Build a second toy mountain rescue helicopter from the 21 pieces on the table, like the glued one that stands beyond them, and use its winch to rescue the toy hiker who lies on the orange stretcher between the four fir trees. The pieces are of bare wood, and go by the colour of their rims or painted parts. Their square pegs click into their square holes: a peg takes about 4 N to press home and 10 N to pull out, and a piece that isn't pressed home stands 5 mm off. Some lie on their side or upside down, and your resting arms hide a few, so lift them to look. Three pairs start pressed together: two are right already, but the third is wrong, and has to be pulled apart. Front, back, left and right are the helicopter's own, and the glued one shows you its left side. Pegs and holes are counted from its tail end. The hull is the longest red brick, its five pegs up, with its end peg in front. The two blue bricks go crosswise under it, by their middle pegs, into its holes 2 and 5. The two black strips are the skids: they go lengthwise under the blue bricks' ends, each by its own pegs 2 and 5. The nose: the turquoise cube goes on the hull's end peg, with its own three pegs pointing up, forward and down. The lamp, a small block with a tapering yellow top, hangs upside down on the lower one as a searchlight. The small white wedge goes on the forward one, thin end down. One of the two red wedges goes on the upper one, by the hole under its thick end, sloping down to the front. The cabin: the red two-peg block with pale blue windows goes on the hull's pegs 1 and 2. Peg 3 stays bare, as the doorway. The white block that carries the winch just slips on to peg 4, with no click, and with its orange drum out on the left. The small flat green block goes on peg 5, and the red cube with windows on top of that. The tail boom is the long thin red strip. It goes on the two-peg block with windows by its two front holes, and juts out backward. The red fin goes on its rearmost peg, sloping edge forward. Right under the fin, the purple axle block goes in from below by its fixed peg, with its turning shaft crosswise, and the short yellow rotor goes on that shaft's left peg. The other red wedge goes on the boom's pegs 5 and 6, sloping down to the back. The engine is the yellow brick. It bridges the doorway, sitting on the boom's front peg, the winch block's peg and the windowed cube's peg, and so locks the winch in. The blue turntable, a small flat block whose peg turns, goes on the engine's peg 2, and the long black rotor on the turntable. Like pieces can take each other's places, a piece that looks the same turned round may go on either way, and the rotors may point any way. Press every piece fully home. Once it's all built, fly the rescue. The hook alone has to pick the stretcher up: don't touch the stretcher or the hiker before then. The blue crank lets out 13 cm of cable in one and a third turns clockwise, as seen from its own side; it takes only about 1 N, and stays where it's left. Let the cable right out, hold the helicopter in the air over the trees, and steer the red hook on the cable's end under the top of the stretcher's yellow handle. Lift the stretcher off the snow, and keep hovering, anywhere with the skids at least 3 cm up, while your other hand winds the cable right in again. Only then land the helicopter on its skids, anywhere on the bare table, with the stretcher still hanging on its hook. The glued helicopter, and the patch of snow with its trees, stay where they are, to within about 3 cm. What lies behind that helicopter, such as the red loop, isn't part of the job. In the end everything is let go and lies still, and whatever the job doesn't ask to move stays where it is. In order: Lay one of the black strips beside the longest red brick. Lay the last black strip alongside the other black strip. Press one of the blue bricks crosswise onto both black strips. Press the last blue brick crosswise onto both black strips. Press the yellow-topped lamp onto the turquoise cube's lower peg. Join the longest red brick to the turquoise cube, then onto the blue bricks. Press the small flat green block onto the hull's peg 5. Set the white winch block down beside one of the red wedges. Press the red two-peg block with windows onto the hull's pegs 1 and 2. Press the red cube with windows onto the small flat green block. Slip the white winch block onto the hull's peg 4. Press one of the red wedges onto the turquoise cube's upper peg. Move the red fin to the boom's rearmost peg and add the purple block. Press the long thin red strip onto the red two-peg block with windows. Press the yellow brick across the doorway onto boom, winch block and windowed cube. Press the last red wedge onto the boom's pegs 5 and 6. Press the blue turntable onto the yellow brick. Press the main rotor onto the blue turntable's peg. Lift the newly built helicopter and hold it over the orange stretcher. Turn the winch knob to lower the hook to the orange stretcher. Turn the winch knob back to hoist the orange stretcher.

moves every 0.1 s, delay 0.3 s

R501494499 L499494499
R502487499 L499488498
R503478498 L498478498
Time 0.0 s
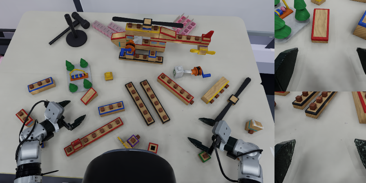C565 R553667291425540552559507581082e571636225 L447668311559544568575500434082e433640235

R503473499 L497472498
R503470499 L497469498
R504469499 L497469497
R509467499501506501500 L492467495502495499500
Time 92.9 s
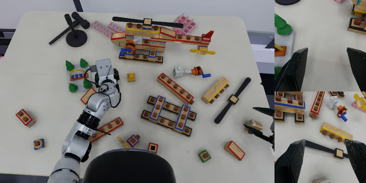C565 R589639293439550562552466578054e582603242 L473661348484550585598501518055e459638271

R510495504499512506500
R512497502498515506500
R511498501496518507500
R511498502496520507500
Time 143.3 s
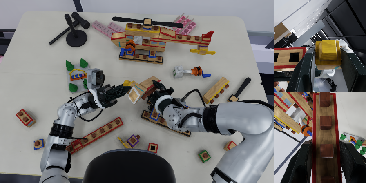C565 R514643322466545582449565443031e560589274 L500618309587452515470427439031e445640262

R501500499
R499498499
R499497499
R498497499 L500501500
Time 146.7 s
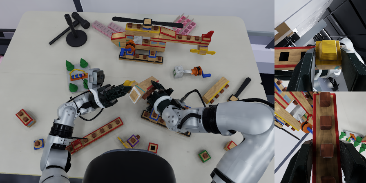C565 R513641321465545582449564443031e559587274 L500619310588454515472426438031e445639262

R504504501499501499490 L498494497500502496490
R506506501498502498490 L497492496500502495490
R509508501498503497490 L497490495501502494490
R510509501497503497490 L497488495501502493490
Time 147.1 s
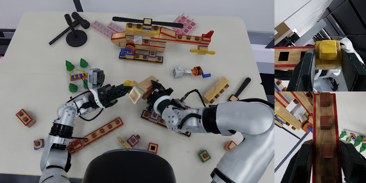C565 R512641321464544582449565443031e560587274 L500618309587454515472426439031e445639262

R509508501498503497490 L497488495502502494490
R509508501498503497490 L497488495502502494490
R507506501499502497490 L497491496502502495490
R505505501499501498490 L498494497501501497490
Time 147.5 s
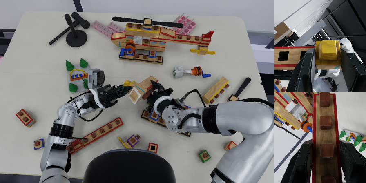C565 R512641321464544582449564443031e559587274 L500618309587454515471426439031e445640262

R503504501 L498497499501500498490
R504504501499501499490 L499497499
R504504501 L499497498
R504504501 L499497498
R505504501 L499496498
R505504502 L499496498
R505504502 L499496498
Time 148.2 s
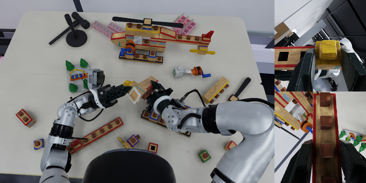C565 R512641321464544582449564443031e559587274 L500618309587453515471426439031e445640262

R505504501 L499497498
R504503501 L499496498
R504503501 L499496498
R504503501 L499496499
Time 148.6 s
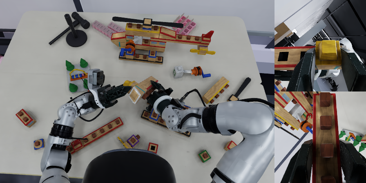C565 R512641321464545582449564442031e559587274 L500619310587453516471426439031e445640262

R504502501 L499496499
R503502501 L499496499
R503502501 L500499500
R503501501 L502501501
R503501501 L502501500501501499519
R503501501 L502501500501501500519
L501500500500500501517
R498499499 L501502502
R497499499 L501502503
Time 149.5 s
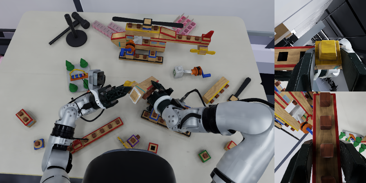C565 R513642321465545582449565443031e559587274 L500619309586451515469427439040e445640261

R496499498 L500502503
R497499498 L500502503
R497499498 L495504501
R497499499 L490507500
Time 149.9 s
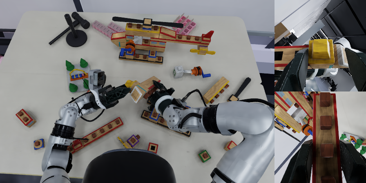C565 R514642322466545582449565443031e560587274 L501618309586452514469427439049e445640262

R497499499 L482509497
R498499499 L479511495
R499499499498499503490 L481499486
R500498499495499507490 L485485477
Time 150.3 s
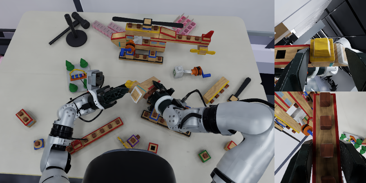C565 R514642321466546582449564443031e560587274 L499619309586452515470427439049e444640261

R501497499495499507490 L491479478
R502496499494503509490 L496489475
R503496498494506510490 L498502475
R503495498494507511490 L499506476
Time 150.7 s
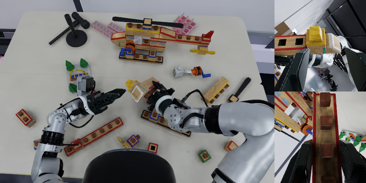C565 R513642321463546580447560441031e561587273 L492619304587453516471426440049e440640255

R503495496492507514490 L499501487e503507488
R503493496491509516490 L499500495e505505496
R504493495491510519490 L500502500
R503494495491510519490 L500504500
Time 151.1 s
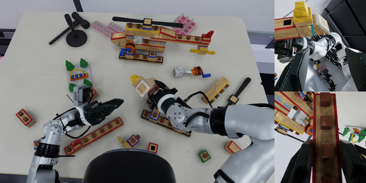C565 R515640321462547580437550441031e564587271 L491619296586452515469426440049e438641249

R502496496491510520490 L500504500
R501497497492510520490 L500503500
R501499497492510520490 L500503500
R501499497493510520490
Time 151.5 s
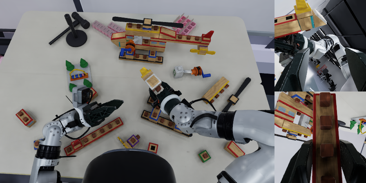C565 R517638319463547580421530446031e567588268 L491618295586452515469427439049e439643248

R501499498493510520490
R501499498493511520490
R501499498492511520490
R501498498492511520490
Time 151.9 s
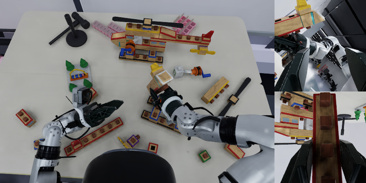C565 R517638318462545581411506455031e570591267 L491619295587452515470427439049e439643248

R502499498491512519490 Le505503501
R501499498491512519490 Le505503501
R501499497491512519490
R501499497491511519490
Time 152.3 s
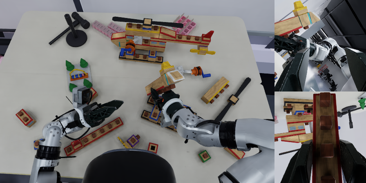C565 R518639318464544582407482469031e571595266 L491619295587452515470427439049e439643248

R501499497491511518490
R500499497490511518490
R500500497490512518490
R500500497489511518490
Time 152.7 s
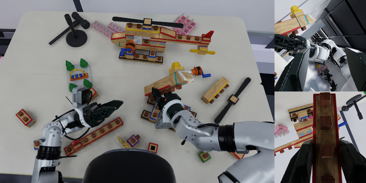C565 R519639317467545583410459486031e571597266 L491619295587452515470427439049e440643247

R499499498493507512490
R499498498497503506490
R498498498e502505498
R498500498
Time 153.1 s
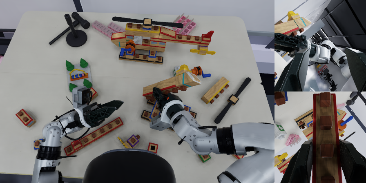C565 R520639316469549582419442504031e572600266 L491619295587453515470426439049e440643247

R497498499
R497497500
R498498499
hold
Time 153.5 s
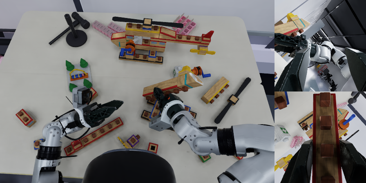C565 R520640316470550581421439508031e572601266 L491619295587452515470426439049e440644247

hold
hold
hold
R501501499496504506490
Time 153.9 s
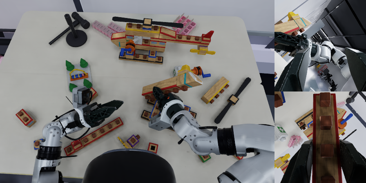C565 R520639316469548582421439506031e572600266 L491619295587452515470426439049e440644247

R502502498492509511490
R503502498488512515490
R503501499487513516490
R503501498487512516490
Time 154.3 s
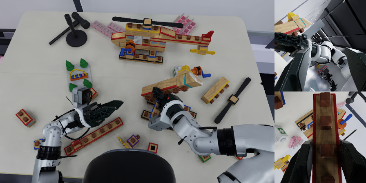C565 R520639316469549581423437509031e572601266 L491619295587452515470426439049e440643248

R503501498487513516490
R502501498487512516490
R502500499487512516490
R502500498486511515490
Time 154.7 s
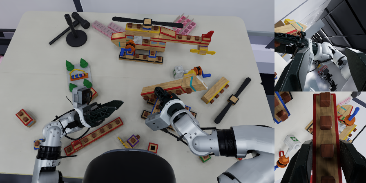C565 R521640315471555578438427529031e573603265 L491619295587452515470426439049e440643248

R501500498486511515490
R502500498486511515490
R502500499485512515490
R502499499485511514490
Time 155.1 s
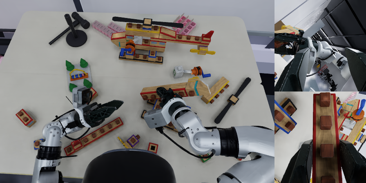C565 R521641314471562573458423548031e573605265 L491619295587452515470426439049e440643248

R503499499485511514490e501511498
R503501498484511514490e501512498
R502499500484511515490
R502497500485510515490
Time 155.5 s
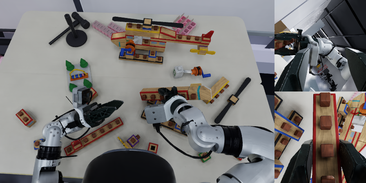C565 R522641312468569565478428566031e574607264 L491619295587452515470426439049e440643248

R502499499484510514490
R502500498483509514490
R501500498483508515490
R503501497482508515490
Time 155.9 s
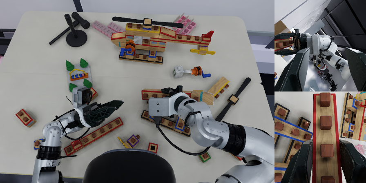C565 R523642312464575556499439580031e574610263 L491619295587452515470426439049e440643248

R500500497482507515490 Le504503502
R500502496483507515490 Le505503502
R501506495483507516490
R503509495483507516490
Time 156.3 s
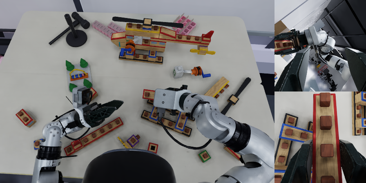C565 R524642311457578545516457589031e574613262 L491619295587452515470427439049e440644248

R502509495484507517490
R501511496486507516490
R501511496488507515490
R500509497491505512490
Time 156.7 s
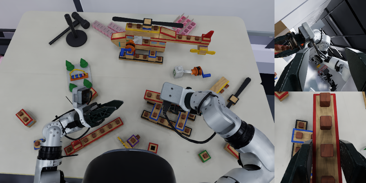C565 R525646309447578534531480593031e575616260 L491619295587452515470427439049e441644248

R499507498494503508490
R497505499497501505490
R497506499498500504490
R498507499499500504490
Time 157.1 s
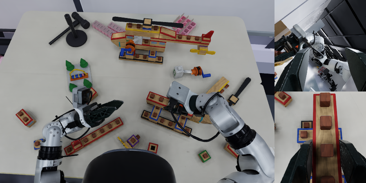C565 R527651308439574529541497591031e575620258 L491619295587453515470426439049e441644248

R498507499499500503490
R497506499
R497503499
R498501498
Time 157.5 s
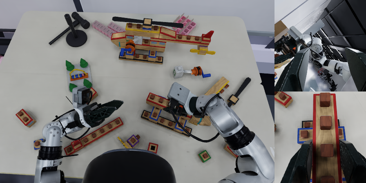C565 R527653308437572528542501591031e575621257 L491619295587452515470426439049e441644248

R498500499
R498499499
R498499499
R498499499
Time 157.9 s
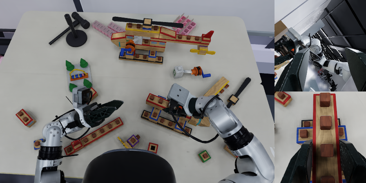C565 R527654308437572529542501591031e575622256 L491619295587452515470426439049e441644248

R498499499
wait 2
R498502498499498500490
R497504497500497499490
R497504498
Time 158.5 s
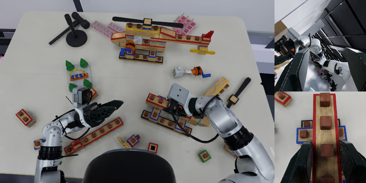C565 R527654308437572529542501591031e575622256 L491619295587452515470426439049e441644248

R498503499
R499502499
hold
R500502499
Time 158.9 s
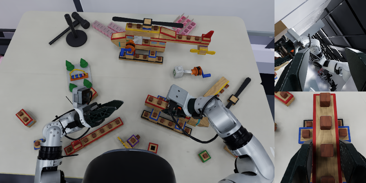C565 R526655307436572526540502592031e575622256 L491619295587452515470426439049e441644248

R500503500
R500503500
R500503500
R501503500
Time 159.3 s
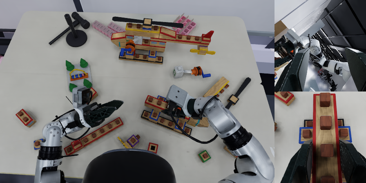C565 R526656307436572526540502592031e575623256 L491619295587452515470426439049e441644248

R501504499499501499490
R502505499
R502506498498501499490
R502505498497501499490
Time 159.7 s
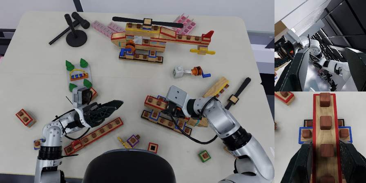C565 R525656307436572527539501592031e575623256 L491619295587452515470426439049e441644248

R502505498497501499490
R502505498498501499490
R502505498
R502505498
R502505498
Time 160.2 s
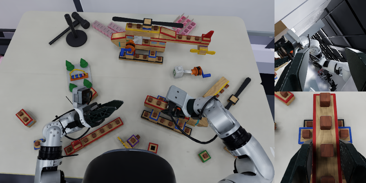C565 R525656307436572526539501592031e574623256 L491619295587452515470426439049e441644248

R502505498
R502505498
R503504498
R504504498499500498490
R502504497499499498490
R501504497498498498490
R501504499498501498490
R501504501498504499490
R502504501498505500490
R502501502500504500490
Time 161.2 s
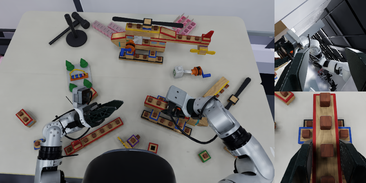C565 R525656307436572526538500592031e574623256 L491619295587452515470426439049e441644248

R502498501500500500490
R503499500500497500490
R503499499500496500490
R503499498501496500490
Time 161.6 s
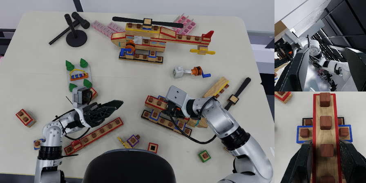C565 R526658307437573527542502591031e574623256 L491619295587452515470426439049e441644248

R502499498501500499490
R501499499501504500490
R499498500500505500490
R499499501500504500490
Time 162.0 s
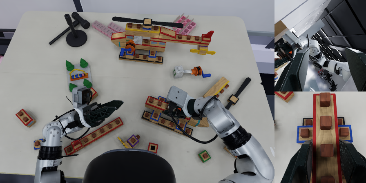C565 R526658307436573525539502592031e575623256 L491619295587452515470426439049e441644248

R500500501499500499490
R500501501500498499490
R501501500
R501500500
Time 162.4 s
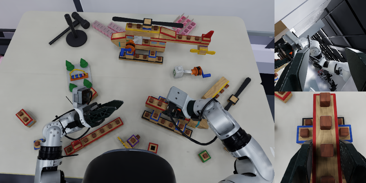C565 R526658306438573528542502591031e575623256 L491619295587452515470426439049e441644248

hold
hold
hold
R502504499499500500490
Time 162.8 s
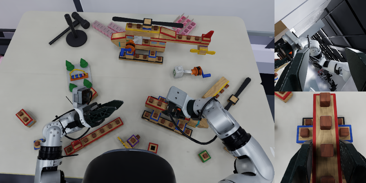C565 R526658307437573527541502591031e574623256 L491619295587452515470426439049e441644248

R502508498498500499490
R503511497497501499490
R505513496496502498490
R504513495495502496490
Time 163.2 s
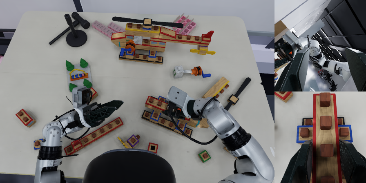C565 R526658307437573527540501591031e575623256 L491619295587452515470426439049e441644248

R504513495493502494490
R503511495494502494490
R503511495495502496490
R504509494497502502490
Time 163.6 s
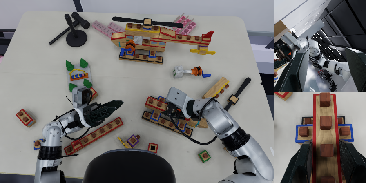C565 R526659307438574526540501592031e574623256 L491619295587452515470426439049e441644248

R505508495499502506490
R504508495499502505490
R504507495497502502490
R504508496495502498490
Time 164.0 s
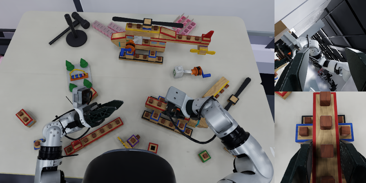C565 R526659307438574526540501592031e574623256 L491619295587452515470426439049e441644248

R503509496494502495490
R501504498496501497490
R498499500499500499490
R498497500501500501490
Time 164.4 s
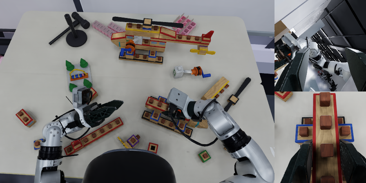C565 R526659307436572527540501592031e575624255 L491619295587452515470426439049e441644248

R497497501
R498497501
R499498501
R499498501
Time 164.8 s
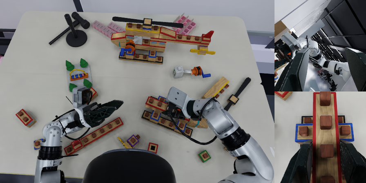C565 R526659307437573526540501592031e574623256 L491619295587452515470426439049e441644248

R499498501
R499498501
R499498501
hold
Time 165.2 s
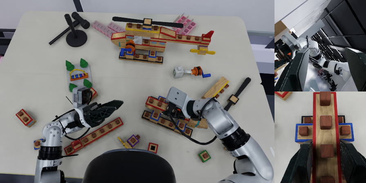C565 R526659307437573526540502591031e574624256 L491619295587452515470426439049e441644248

R499499500501499501518
R499499500501499501518
R499498501501499501516
hold
